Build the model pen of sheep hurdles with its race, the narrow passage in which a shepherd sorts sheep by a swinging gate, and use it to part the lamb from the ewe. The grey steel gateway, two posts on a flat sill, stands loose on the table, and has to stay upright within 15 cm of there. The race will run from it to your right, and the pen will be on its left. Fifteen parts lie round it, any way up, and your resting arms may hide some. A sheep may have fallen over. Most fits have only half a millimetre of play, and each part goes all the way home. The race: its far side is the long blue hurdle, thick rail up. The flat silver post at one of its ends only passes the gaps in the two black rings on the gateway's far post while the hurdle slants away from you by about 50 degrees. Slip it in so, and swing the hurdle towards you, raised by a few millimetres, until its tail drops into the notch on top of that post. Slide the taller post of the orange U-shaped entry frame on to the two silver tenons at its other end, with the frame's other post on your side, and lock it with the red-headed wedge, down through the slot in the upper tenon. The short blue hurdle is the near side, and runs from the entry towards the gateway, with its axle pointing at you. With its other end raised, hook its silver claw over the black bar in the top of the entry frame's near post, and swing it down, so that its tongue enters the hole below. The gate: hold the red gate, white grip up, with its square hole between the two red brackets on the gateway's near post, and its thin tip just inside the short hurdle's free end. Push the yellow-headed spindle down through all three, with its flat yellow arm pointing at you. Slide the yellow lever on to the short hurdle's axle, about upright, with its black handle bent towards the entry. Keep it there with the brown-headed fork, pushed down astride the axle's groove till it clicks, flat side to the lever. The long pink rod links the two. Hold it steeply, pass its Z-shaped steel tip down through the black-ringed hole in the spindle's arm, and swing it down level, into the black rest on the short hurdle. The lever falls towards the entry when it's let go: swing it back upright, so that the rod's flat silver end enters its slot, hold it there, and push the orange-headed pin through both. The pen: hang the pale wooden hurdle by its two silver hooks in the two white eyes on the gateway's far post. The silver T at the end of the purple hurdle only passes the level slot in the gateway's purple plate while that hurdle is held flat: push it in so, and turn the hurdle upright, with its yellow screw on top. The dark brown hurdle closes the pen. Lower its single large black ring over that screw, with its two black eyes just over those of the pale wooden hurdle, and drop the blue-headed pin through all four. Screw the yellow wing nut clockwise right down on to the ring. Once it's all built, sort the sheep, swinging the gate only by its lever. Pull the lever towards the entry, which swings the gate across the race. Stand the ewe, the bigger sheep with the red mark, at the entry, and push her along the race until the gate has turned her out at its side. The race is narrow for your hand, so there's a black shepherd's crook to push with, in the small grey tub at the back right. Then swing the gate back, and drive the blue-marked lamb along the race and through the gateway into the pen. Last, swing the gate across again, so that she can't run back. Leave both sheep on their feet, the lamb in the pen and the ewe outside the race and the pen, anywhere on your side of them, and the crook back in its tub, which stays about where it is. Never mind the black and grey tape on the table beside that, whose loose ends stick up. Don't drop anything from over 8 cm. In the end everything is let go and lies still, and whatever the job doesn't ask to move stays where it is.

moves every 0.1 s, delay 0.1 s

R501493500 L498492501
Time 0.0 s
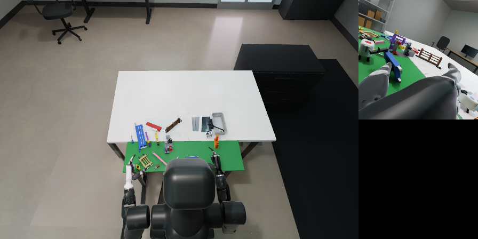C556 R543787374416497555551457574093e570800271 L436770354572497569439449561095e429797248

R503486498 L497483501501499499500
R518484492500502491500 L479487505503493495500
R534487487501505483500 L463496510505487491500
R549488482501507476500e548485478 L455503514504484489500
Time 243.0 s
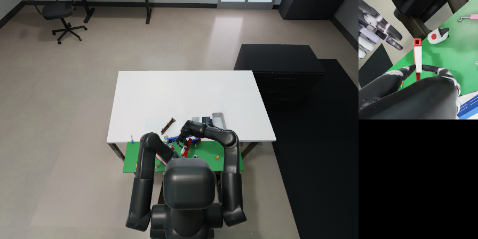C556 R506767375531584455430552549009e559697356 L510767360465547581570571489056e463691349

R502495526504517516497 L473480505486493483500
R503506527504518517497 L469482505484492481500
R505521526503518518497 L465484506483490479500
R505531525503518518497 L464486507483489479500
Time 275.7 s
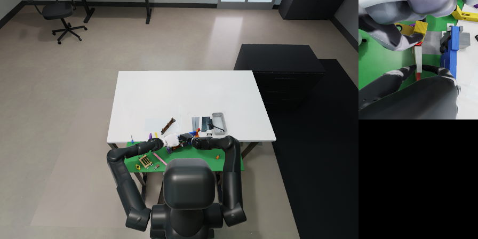C556 R498796399452587484461495592009e565718359 L487786394498593536597494523014e411729344

L501506498
L501506499
L501506499
L501507500
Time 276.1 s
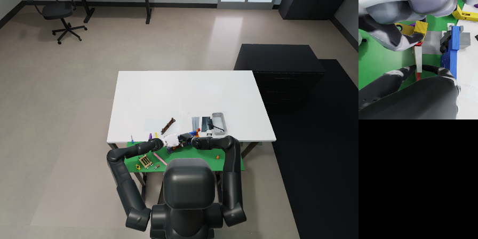C556 R498796398452587484461495592009e565718359 L487786394498593536597494523014e411729344

L501507499
L501507498
L500508497
L500508497
L500508497
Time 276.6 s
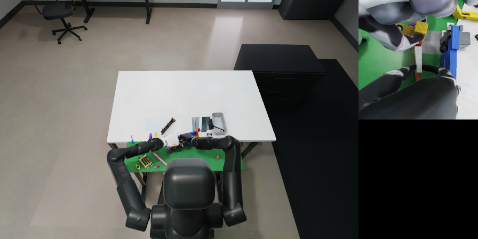C556 R498796399452587485461495592009e565718359 L487786395498593536597493523014e411730344

L500508497
L500508497
L500508497
L500508497
L500508497
L500508497
L500508497
L500506497500500501492
L500504498501500501492
L500503498
L500502498501500501492
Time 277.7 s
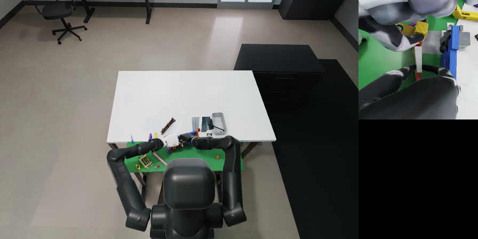C556 R498796399452587485461495592009e565718359 L487786395497593537597493523014e411730344

L500501499
L500500499502500501492
L500501498
L499502498
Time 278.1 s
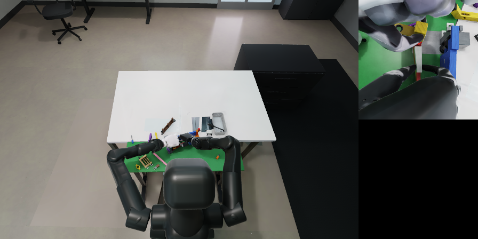C556 R498796399452587485461495592009e565718359 L487786395497592538597494524014e411730344

L498504497
L498505496
L500505496
L501506496
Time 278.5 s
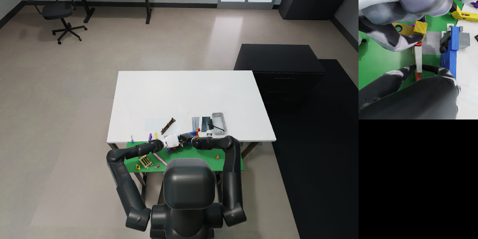C556 R498796399452586485461495592009e565718359 L487786394496592540597494524014e411730343

L502506498
L502506499
L502507499
L501507499
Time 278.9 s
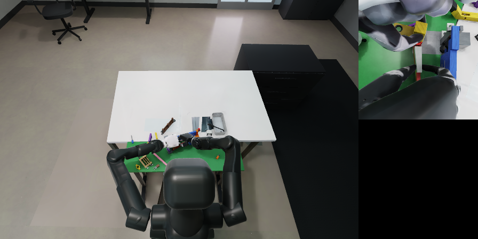C556 R498796399452587485461495592009e565718359 L487786394497592540597493524014e411730343

L500507498
L500508497
L500508497
L500507497
L500507497
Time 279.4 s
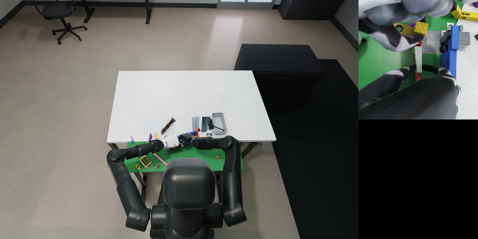C556 R498796399452587485461495592009e565718359 L487786395497592540597493524014e411730343

L500508497
L500507497
L500507497
L500507497
L500507497
L500504498
L499502499
L499500500500499500492
L498498501
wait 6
L500499499
L499499498501500500492
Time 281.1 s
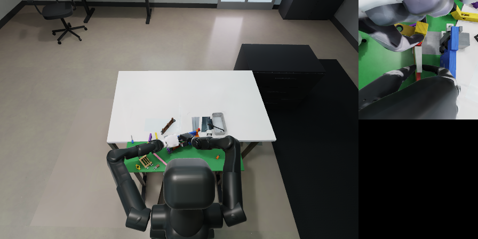C556 R498796399452586485461495592009e565718359 L487786395496592540597494524014e411730343

L499500498
L500501499
L500503500
L500504501
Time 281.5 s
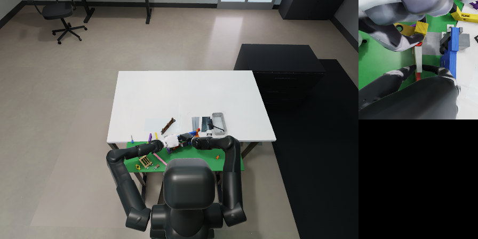C556 R497796398452586484461495592009e565717359 L487786394496591540597493525014e410730343

L500505500
L499506500
L499506500
L499506500
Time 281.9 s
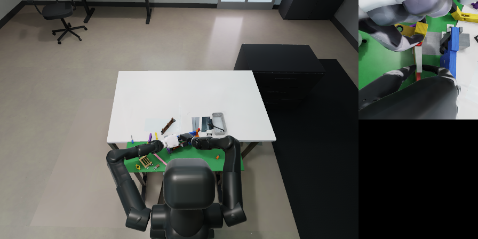C556 R498796398452586484461495592009e565717359 L487786394496591541597493524014e410731343

L500505499
L500504499
L499504499
L499504499
L499504499
L499503500
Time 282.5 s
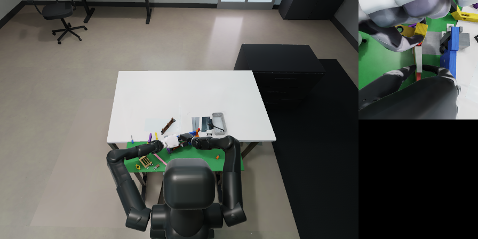C556 R498796399452586485461495592009e565717359 L487787395497591541597493524014e410731343

L499503500
L499502500
L499502500
R499500500500500500520 L499502500
R499500500500500500520 L499502500
R500500500500500500511 L499502500
R503502501
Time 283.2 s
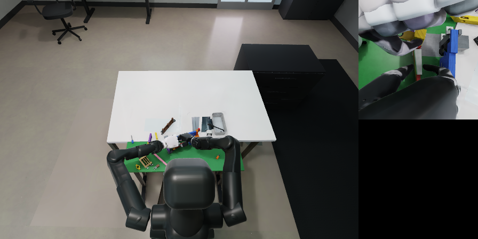C556 R497796398452586484460494592016e565718359 L487788394496591541597493524014e411731343

R503502501
R502502500
R502502500
R505491501
R507481501
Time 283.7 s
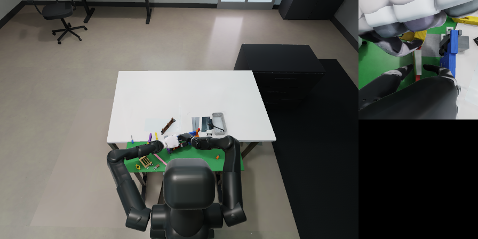C556 R497796398452586484460495591018e565717359 L487788394496591541597493524014e411732343

R508473503
R509472506
R506481504
R502491503e499490499
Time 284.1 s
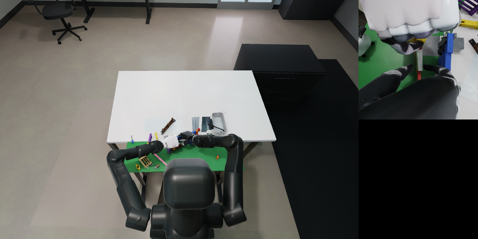C556 R499788398452586484459494591018e568711358 L487788394496591541597493524014e411732343

R501498501e497495500
hold
hold
hold
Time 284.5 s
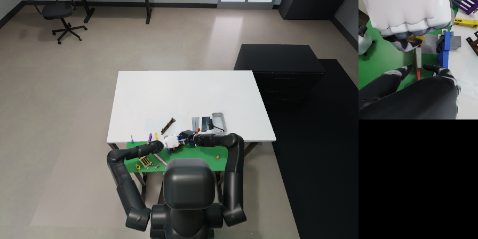C556 R500786399452587484460495592018e568709358 L487788394496591541597493524014e411732343

hold
L501499499
L501498498500498499492
L501499498500497500492
L501500499500497500492
L502500499500497499492
L502499499500497499492
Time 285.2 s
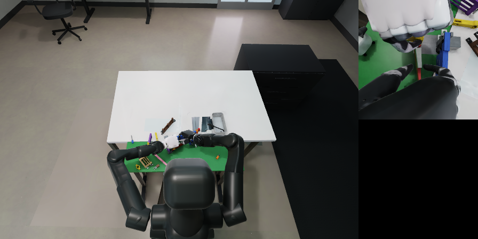C556 R500786399452586484460495592018e568709358 L487788394494591541596494527014e411732343

L501500498499497499492
L501500498499497499492
L501500499500497500492
hold
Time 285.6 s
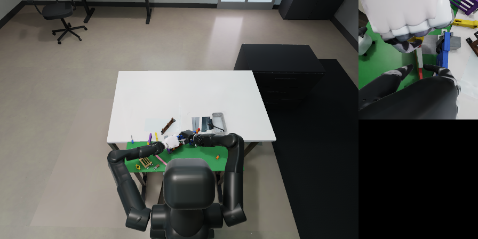C556 R500786399452586484460495592018e568709358 L486788394492591540594494532014e411733343

L502500499500498500492e499512497
L502499499500497499492e499514497
L502500499500497498492
L501500499501497499492
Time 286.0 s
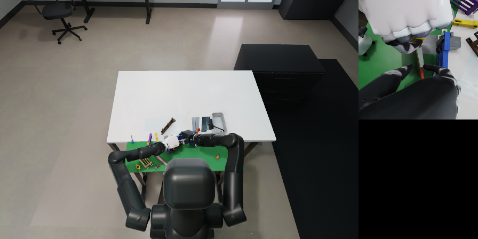C556 R500786399452586484460495592018e568709358 L486788394490591540593494536014e411735343

hold
L502500499500498500492
L502500499500497499492e501514497
L501499499500497499492e500518496
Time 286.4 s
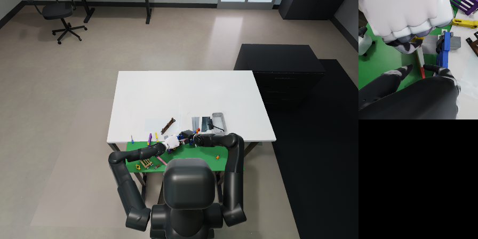C556 R500786399452586484460495592018e568709358 L486788394488591540592494540014e412737343

L502501498500497499492
L502501499500497499492
L502500499500497499492
Le502515496
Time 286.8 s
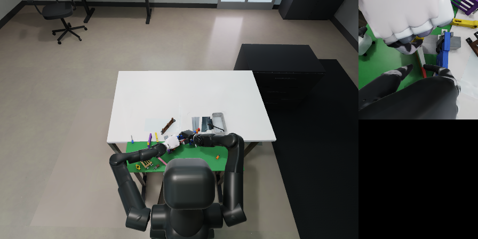C556 R500786399452586484460495592018e568709358 L486788394487591539590494544014e412741342

L501500499500498500492e502518495
L502501499500497499492
L502501499500497499492
L502500499500497499492
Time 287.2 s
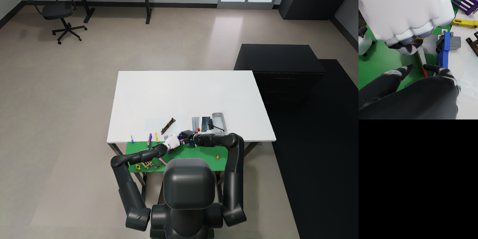C556 R500786399452586484460495592018e568709358 L486788394485591539588494547014e413746341

L501500499501497499492e503516496
L501500499501497499492e504520494
L502501498
L502501498499498499492
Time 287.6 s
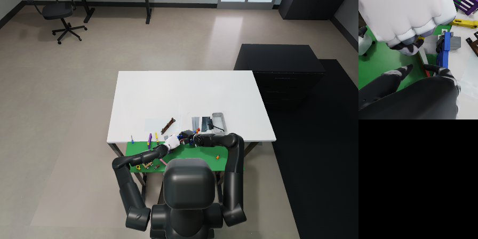C556 R500786399452586484460495592018e568709358 L486788394484591539586494551014e414750340

L502500500500497500492
L502499500501497500492e507517496
L502499500501497499492e507521494
L503501498499497498492
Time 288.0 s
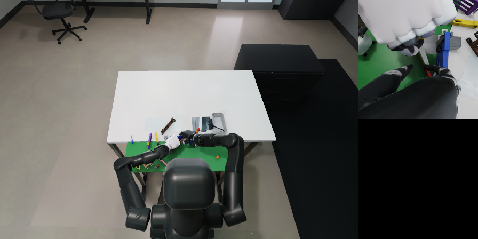C556 R500786399452586484460495592018e568709358 L486787394481590538584495554014e416752340

L502501499500498499492
L502499500500497499492
L502499500500497499492e508517494
L502500499501498500492e509520493
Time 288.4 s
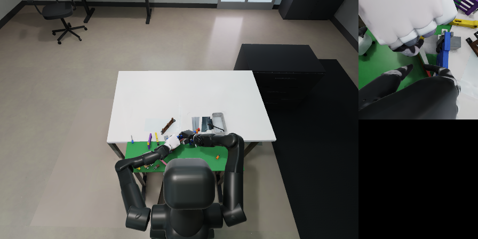C556 R500786399452586484460495592018e568709358 L486788394480591537582494557014e417756339

L502501499500497498492
L502500499500497498492
L502499500500497499492
L502500499501497500492e508512496
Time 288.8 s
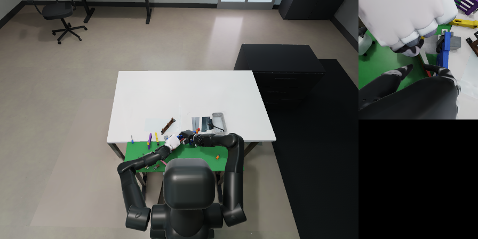C556 R500786399452586484460495592018e568709358 L486788394479591536579494561014e420761337

L502499500501497500492e509514495
L502500500500497498492
L502499500500497498492
hold
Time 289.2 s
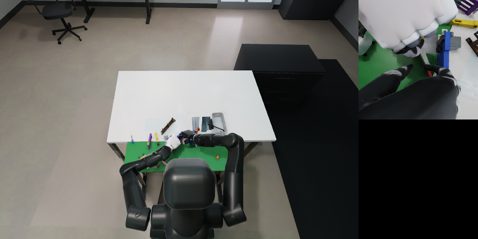C556 R500786399452586484460495592018e568709358 L486788394477590536576494564014e423765336

L501499500501497499492
L501499500501496499492e509511496
L502499500500497500492e510512496
L502499500500497499492
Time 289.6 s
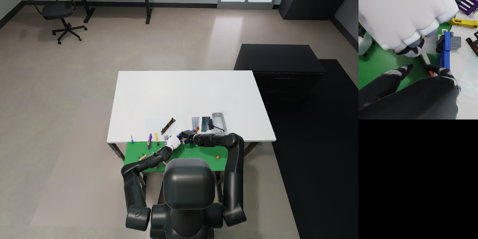C556 R500786399452586484460495592018e568709358 L486788394475590535574494568014e424766336

L502499500500497499492
L501499500501497499492
L500500501501497499492
L500500501500496499492e508509496
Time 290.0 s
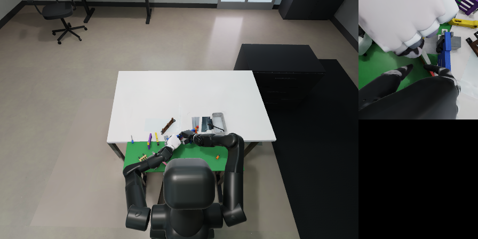C556 R500786399452586484460495592018e568709358 L486788394474590534571494570014e427768335

L500500501500496499492e510510496
L500500501500496499492
L500500500500497499492
L500500500500497500492
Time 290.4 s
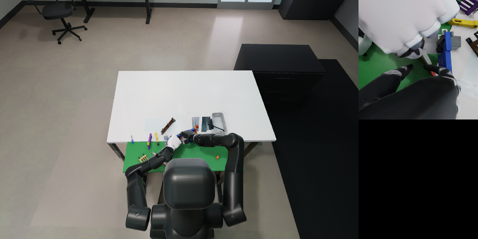C556 R500786399452586484460495592018e568709358 L486788394473590533569494573014e429771335

L500500501500496499492e509509496
L500500501500496499492e511510495
L500501500500497499492
hold
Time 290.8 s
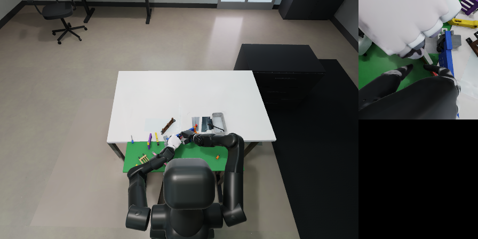C556 R500786399452586484460495592018e568709358 L486788394471590532565494576014e432773334

hold
hold
L499500500500498500492
L500500500
L500500500500497499492
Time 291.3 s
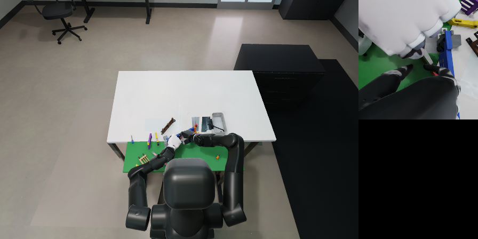C556 R500786399452586484460495592018e568709358 L486788394470590532564494577014e433774333

L500500500500496499492
L500500500500496500492e511509495
L501500500500497500492e512509495
L502501500500497500492
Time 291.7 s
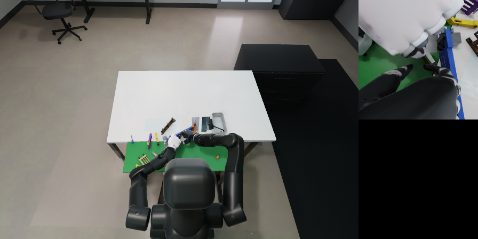C556 R500786399452586484460495592018e568709358 L486788394469590531561494579014e435775333

L502500499500497499492
L501500499500497500492
L501500499500497500492e492486510
L501499500501497501492e485470520
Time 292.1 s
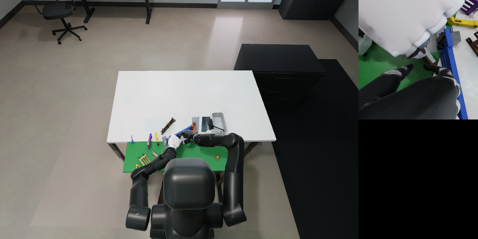C556 R500786399452586484460495592018e568709358 L486788394469590529556492582014e437775333

L500498501500498502492e488473517
L499498501500498502492
L500498501
L501499501501499500492
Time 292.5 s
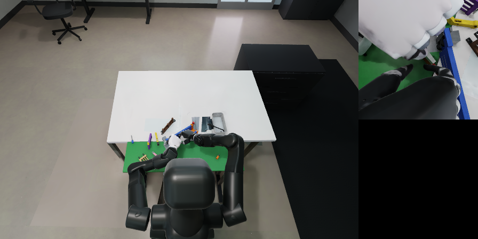C556 R500786399452586484460495592018e568709358 L486788394468590529554493584014e433767338

hold
hold
hold
hold
